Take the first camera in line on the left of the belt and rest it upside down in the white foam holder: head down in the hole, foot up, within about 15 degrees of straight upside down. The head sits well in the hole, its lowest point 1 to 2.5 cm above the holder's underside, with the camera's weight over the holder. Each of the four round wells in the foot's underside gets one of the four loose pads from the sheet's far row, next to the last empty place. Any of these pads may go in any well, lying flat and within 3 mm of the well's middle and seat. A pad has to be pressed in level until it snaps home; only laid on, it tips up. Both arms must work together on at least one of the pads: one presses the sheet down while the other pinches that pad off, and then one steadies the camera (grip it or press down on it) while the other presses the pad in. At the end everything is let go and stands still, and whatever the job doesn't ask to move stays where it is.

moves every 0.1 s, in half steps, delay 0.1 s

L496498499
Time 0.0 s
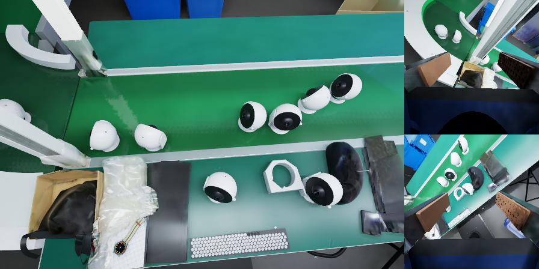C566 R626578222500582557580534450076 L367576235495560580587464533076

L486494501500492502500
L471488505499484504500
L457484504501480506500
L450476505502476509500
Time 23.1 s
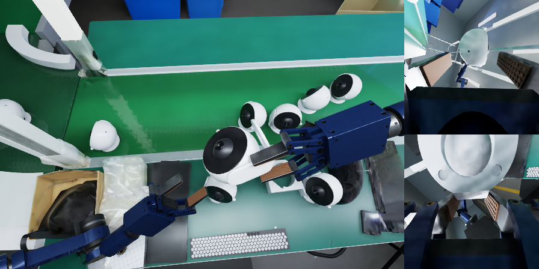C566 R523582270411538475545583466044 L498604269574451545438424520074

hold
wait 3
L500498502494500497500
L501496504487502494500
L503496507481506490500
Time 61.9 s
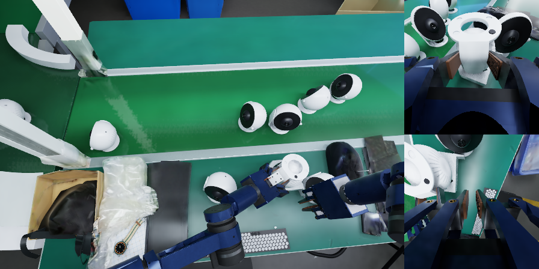C566 R575652259498600496529497404013 L567663286569563537548499412044

R495508475
R493508474
R495504481
R491508484
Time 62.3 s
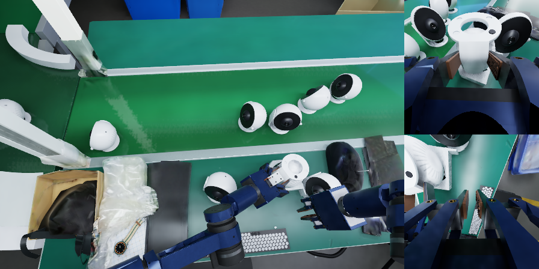C566 R573653254498600496529497404013 L567663286569563537548499412044

R487512481
R485514481502500500500
R485514481
R485514481
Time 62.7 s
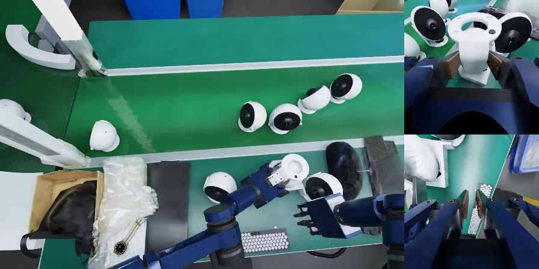C566 R571656250497600498529498404013 L567663286569563537548499412044

R485514481
R485514481
R488512486
R486514487
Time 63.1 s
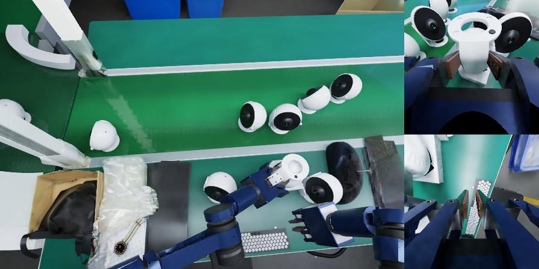C566 R568659247497600498529498404013 L567663286569563537548499412044

R482516488
R480518488
R482518488
R482518488
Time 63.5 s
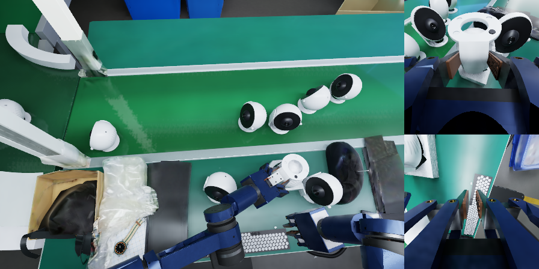C566 R564662244497600498529498404013 L567663286569563537548499412044

R479518490
R480518488
R484516489
R485516493
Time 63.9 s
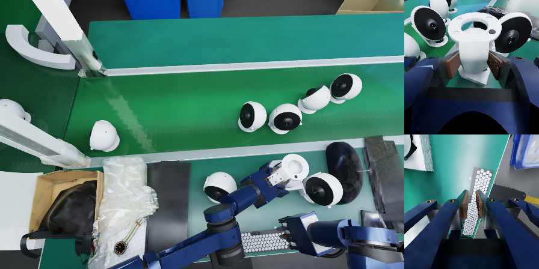C566 R560666242497600498529498404013 L567663286569563537548499412044

R481518494502500498500
R481520494
R479520492
R481520492
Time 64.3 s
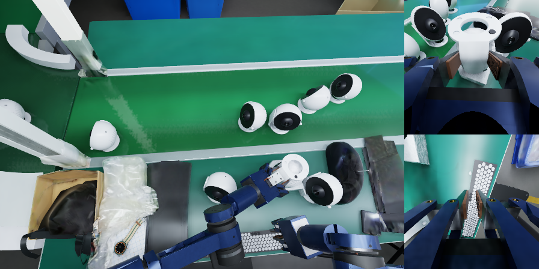C566 R556670241498600499529499404013 L567663286569563537548499412044

R481520494
R479520494
R483516495
R485518495
